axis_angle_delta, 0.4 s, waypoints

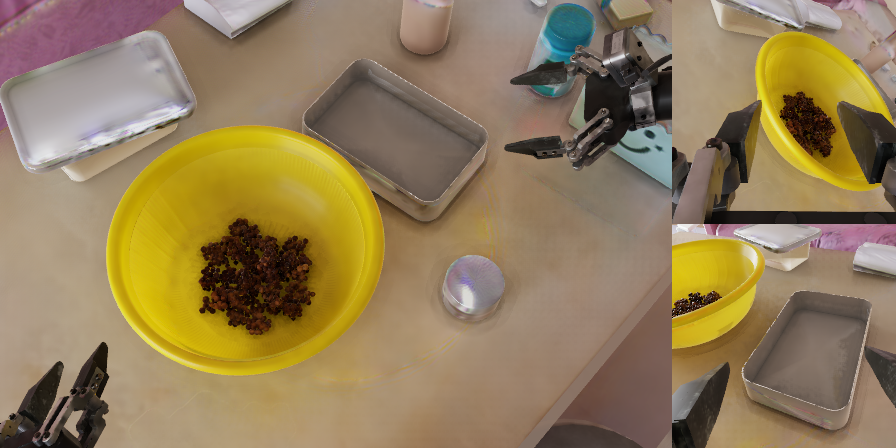R 357 -299 150, 75 50 -43, 56 -83 0, 88. L 444 203 203, 56 -70 -44, -49 -71 51, 51. Camera 139 200 853, 33 -34 -88, -72 -70 0

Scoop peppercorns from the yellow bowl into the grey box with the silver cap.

right position: -9.0 7.3 -8.0; rotation: 0.43 -0.57 0.70 6.6
left position: 2.4 -4.2 -5.6; rotation: 0.17 0.93 0.33 27.3; gripper: 5.1
